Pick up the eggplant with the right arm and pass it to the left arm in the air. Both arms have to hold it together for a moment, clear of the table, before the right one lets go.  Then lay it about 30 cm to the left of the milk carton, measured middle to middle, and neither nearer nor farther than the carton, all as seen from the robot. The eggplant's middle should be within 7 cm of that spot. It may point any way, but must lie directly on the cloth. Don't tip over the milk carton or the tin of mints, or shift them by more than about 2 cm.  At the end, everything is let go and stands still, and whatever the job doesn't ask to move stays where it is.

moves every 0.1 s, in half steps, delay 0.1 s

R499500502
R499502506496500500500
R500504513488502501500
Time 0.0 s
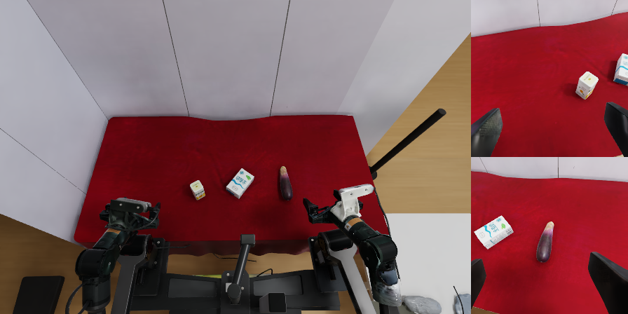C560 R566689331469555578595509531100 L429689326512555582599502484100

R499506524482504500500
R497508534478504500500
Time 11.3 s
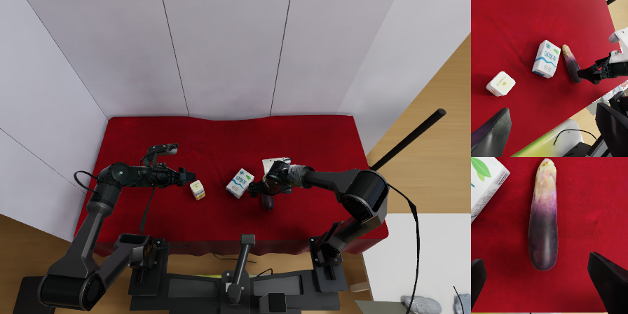C560 R531733352497599514599501513099 L460689347559573534580446475083

R507566504
R508558502496500498500
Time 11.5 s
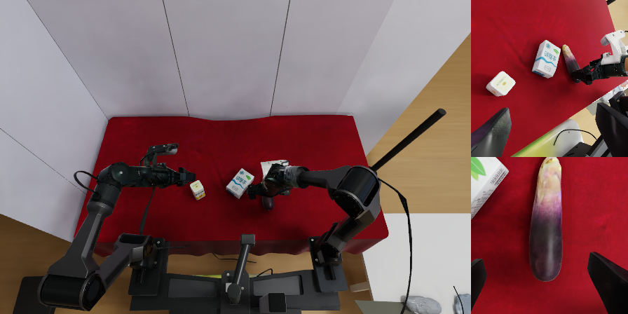C560 R531738353497599515599501514099 L460689347559573534580446475083

R509550500
R512544499
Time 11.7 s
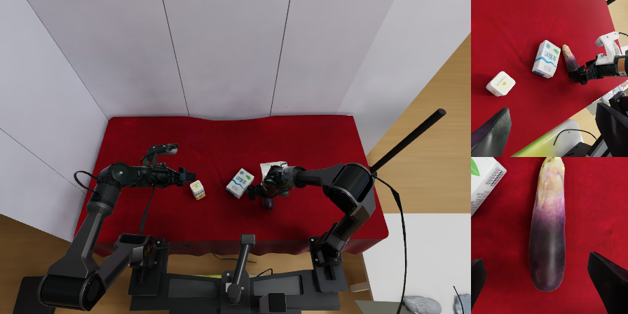C560 R530741354497599515599501514099 L460689347559573534580446475083

R513538497
R513534495
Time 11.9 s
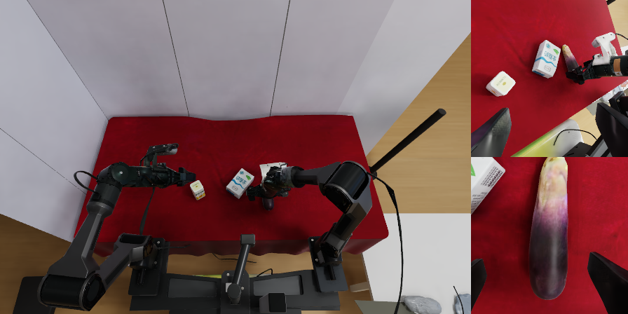C560 R530744354497599515599501514099 L460689347559573534580446475083

R512534495496502496500
R512532495496502496500
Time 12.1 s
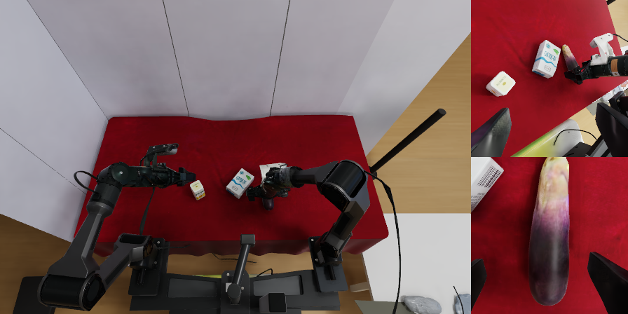C560 R530745355497599515599501514099 L460689347559573534580446475083

R513532495
R513526495
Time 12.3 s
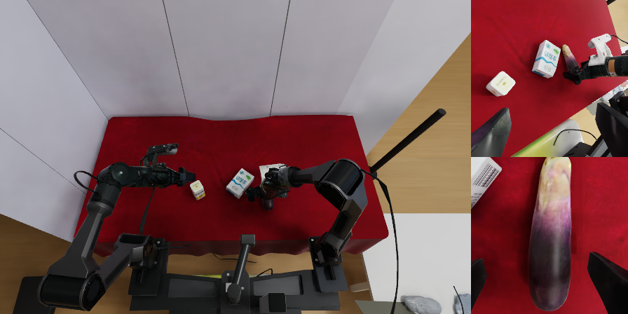C560 R530747355497599514599501514099 L460689347559573534580446475083

R514522494497500496460
R515518492496500496460
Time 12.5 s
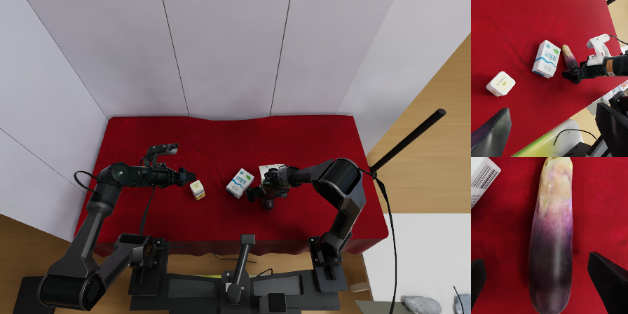C560 R530748355497599515599501514091 L460689347559573534580446475083

R513516491496502496460
R514516489496502496460
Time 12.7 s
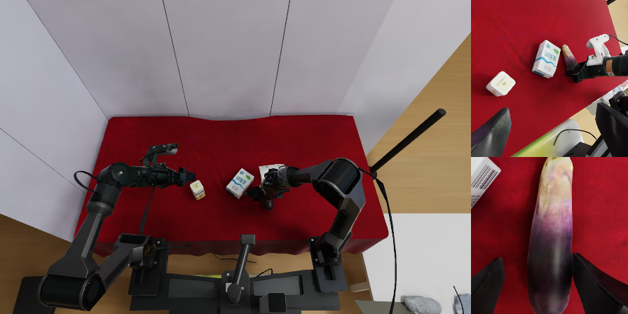C560 R530748355497599515599501514058 L460689347559573534580446475083

R514514489496502496460
R513512491496502496462
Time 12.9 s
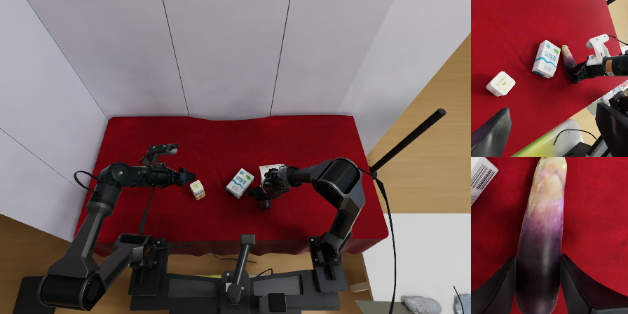C560 R530748355497599515599501514038 L460689347559573534580446475083

R511512492496500496463
R511510492497500496463
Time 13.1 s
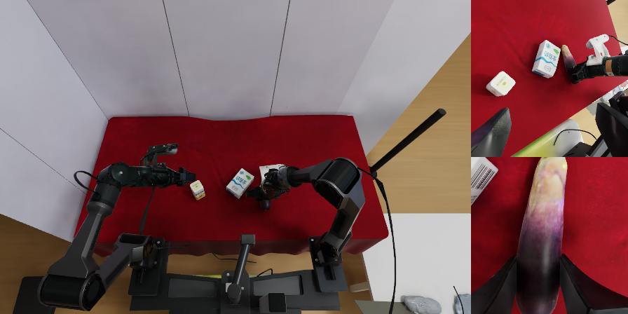C560 R530749355497599515599501514037 L460689347559573534580446475083

R509508491497500496463
R509508491
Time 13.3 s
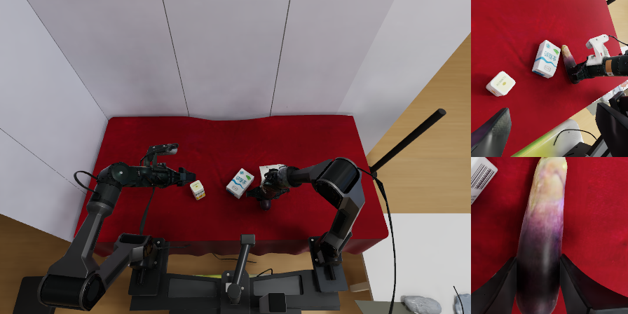C560 R530749355497599515599501514037 L460689347559573534580446475083

R509508491
R510508494
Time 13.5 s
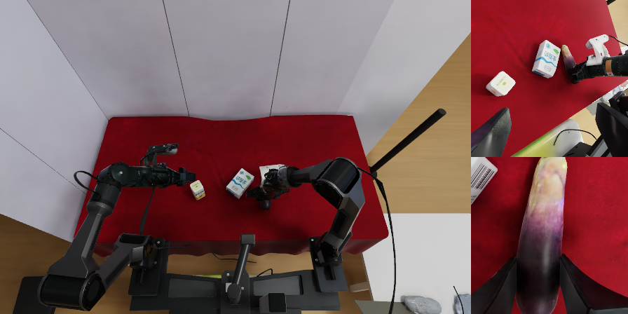C560 R530749355497599515599501514037 L460689347559573534580446475083

R510508494
R508508493
R508508493
R509508491
R510508494
R508484493496500500490 L513508506493500496500
R506462492496498504490 L524514514487498491500
R503440495496496518490 L538520523479498488500
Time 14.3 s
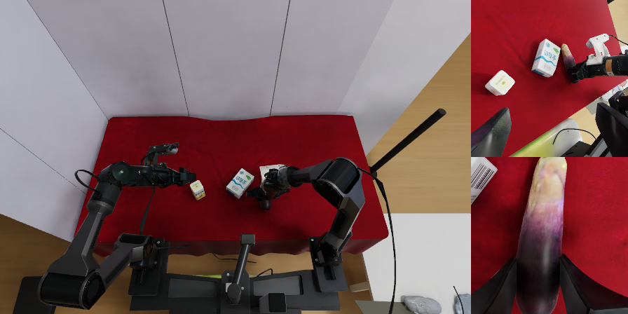C560 R531748355496599514599502514037 L461690347560573532580445476083

R497422496496496531490 L546522534478496485500
R483412503498494544490 L549524540479494483500
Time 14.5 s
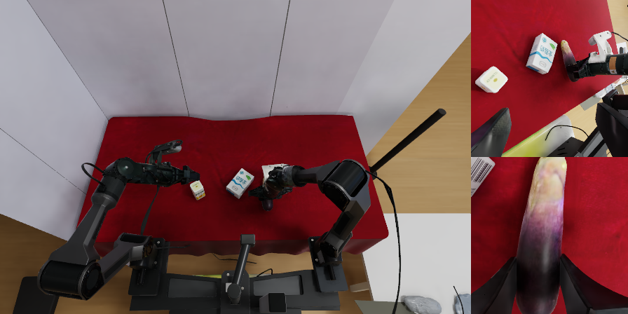C560 R532745354493599511599506514037 L464692348563573526578440480083

R476410504498492548490 L550524543479494483500
R471410504498490548490 L550524543478494482500
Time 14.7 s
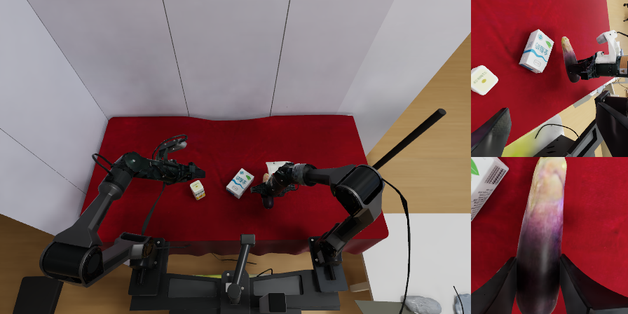C560 R531739354481598509598517514037 L468696351566572521575435487083

R467408504500490549490 L551522541479494483500
R458410504500490549490 L551522541479496483500
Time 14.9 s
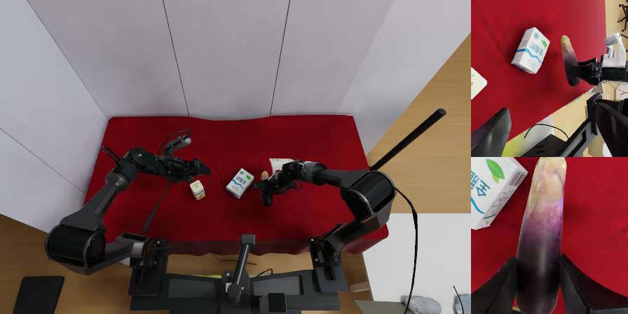C560 R530733353469595507594530514037 L472698354569571516572431494083

R451410505502490550490 L552524539479496483500
R439416506502490550490 L552524539479498483500
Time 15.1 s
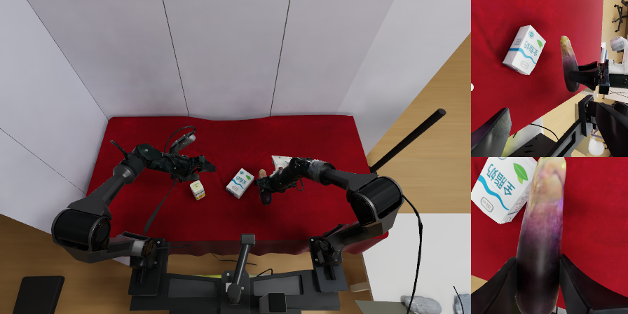C560 R527728353457590504590542515037 L477701357572568511569427501083

R430418510504492551490 L552524539478498485500
R425432512505492549490 L548522537482498487500
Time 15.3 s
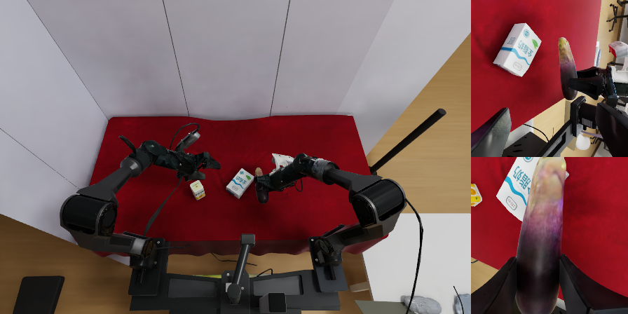C560 R523724353446584502584553515037 L481704360575565507565424507083

R428446514505492545490 L542518532484498488500
R437458514505494538490 L537514525487500489500
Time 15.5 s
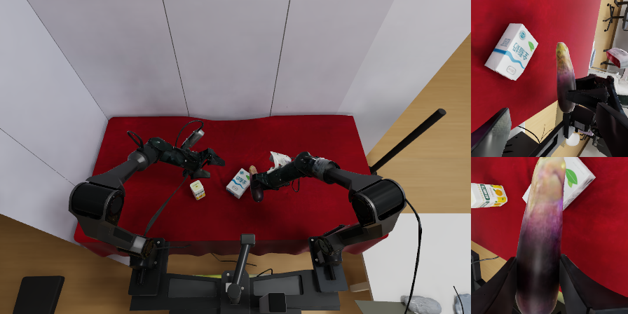C560 R518720353436577501576563516037 L484706363577563504562423513083

R456468512505496527490 L524506514495500493500
R463474511505496522490 L521502508496502494500
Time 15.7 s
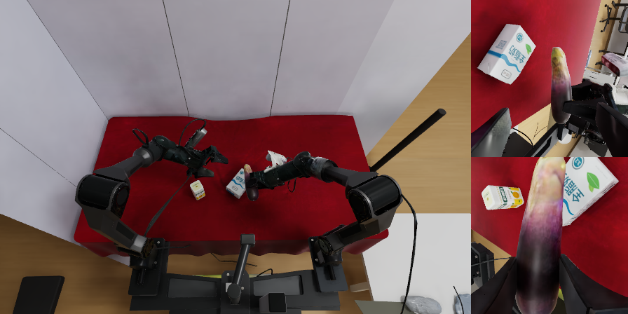C560 R514719354430571501571569516037 L487708366579561502560422518083

R466480505504496520490 L520502505496502494500
R467482504504494520490 L521502508496504494500
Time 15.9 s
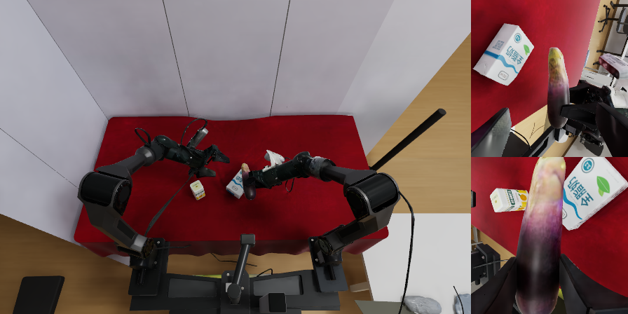C560 R512718354427569501568572516037 L488709366580560502559422520083

R470482503504494520490 L518502504496504494500
R470482501505494518490 L518502504496504494500
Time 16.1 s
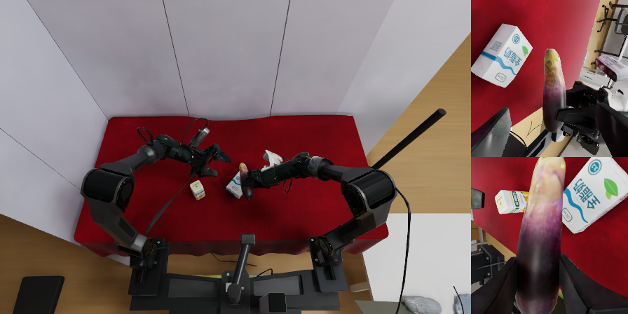C560 R510719355425566500565574516037 L490709367581559501558421522083

R470480501505496518490 L516500504496504494500
R470480501505496518490 L516500504496504494500
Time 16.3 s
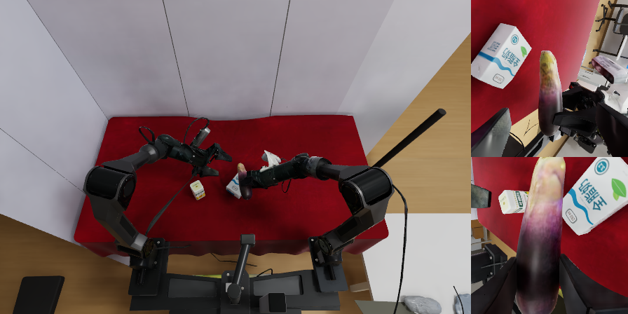C560 R509719355423564500563576516037 L491710368581558500557421524083

R473480500503496517490 L515498501498504495500
R479478498505494513490 L510496498
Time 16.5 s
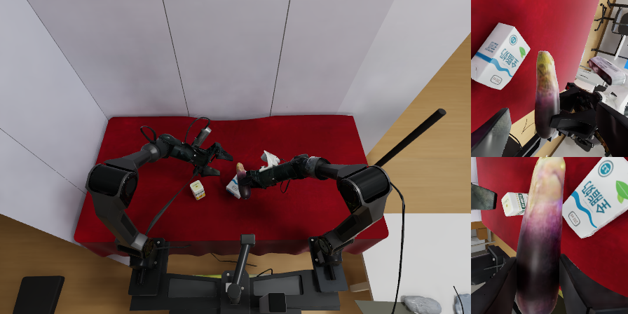C560 R508720355421562501561578515037 L491711369582557499556421525083

R483476498504494511490 L506494496
R486476497504494509490 L504494496
